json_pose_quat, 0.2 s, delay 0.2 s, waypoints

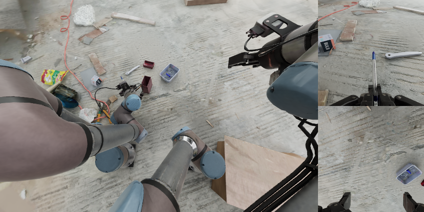R 378 -298 429, 49 -1 -87, -2 100 -2, 87. L 463 271 75, 65 42 -64, 55 -84 1, 8. Camera 79 -3 754, 34 4 -94, 5 -100 -2
{"right": {"position": [0.378, -0.298, 0.429], "rotation": [0.256, -0.010, 0.967, -0.006], "gripper": 0.087}, "left": {"position": [0.463, 0.271, 0.075], "rotation": [0.117, -0.866, -0.262, -0.409], "gripper": 0.008}}

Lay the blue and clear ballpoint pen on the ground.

{"left": {"position": [0.462, 0.272, 0.048], "rotation": [0.118, -0.865, -0.256, -0.414], "gripper": 0.000}}
